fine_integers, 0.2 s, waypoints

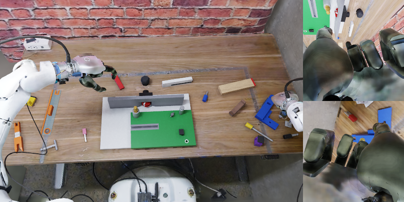R 470 -578 120, -2 -13 -99, -99 14 0, 33, tips 42 -140 240, 42 -183 241, 32 -140 150, 53 -143 142, 67 -149 120. L 535 167 310, -8 -38 -92, 80 -57 17, 45, tips -9 140 240, -10 197 238, 4 149 142, 22 153 132, 41 162 118. Camera 0 22 1123, 48 -2 -88, -5 -100 0
47041,-57780,11963,19878,-22970,1389,3289,4169,-13997,23972,4204,-18316,24106,3157,-14032,15002,5319,-14342,14227,6699,-14920,11972,53452,16704,30974,25146,12463,-3509,4535,-919,13983,23989,-969,19724,23847,414,14906,14198,2214,15350,13246,4077,16212,11802

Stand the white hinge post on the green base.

46657,-60257,10403,18746,-23413,1547,3257,4169,-13997,23972,4203,-18319,24106,3157,-14032,15002,5319,-14342,14227,6698,-14920,11972,53452,16704,30974,25149,12477,-3504,4506,-919,13983,23989,-971,19729,23848,414,14906,14198,2214,15350,13246,4077,16212,11802
